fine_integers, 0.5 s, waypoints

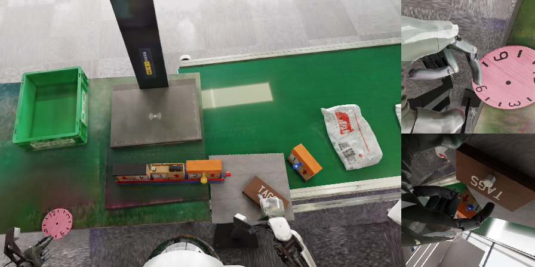R 287 -281 96, 3 -8 -100, 99 12 2, 88, tips 23 95 127, 21 197 117, 2 108 56, -15 114 66, -36 110 60. L 217 589 57, 67 -70 -24, -27 -53 81, 32, tips 21 -110 125, 23 -153 126, 2 -109 60, -15 -115 69, -37 -114 64. Camera 73 -34 1300, 43 -1 -90, -3 -100 -1
28728,-28136,9558,20292,22962,-610,8846,2305,9500,12742,2119,19739,11691,185,10760,5624,-1486,11430,6565,-3603,10988,6037,21697,58861,5749,19144,1606,9400,3213,2099,-11009,12478,2265,-15300,12615,172,-10906,6020,-1483,-11490,6865,-3693,-11426,6436

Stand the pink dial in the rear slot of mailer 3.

28721,-28140,9548,20293,22950,-596,9068,2302,9534,12729,2120,19716,11702,184,10761,5624,-1486,11431,6565,-3603,10988,6037,18323,58379,1970,16381,7553,12097,3106,2100,-11003,12482,2265,-15301,12615,171,-10908,6014,-1483,-11490,6865,-3693,-11426,6436
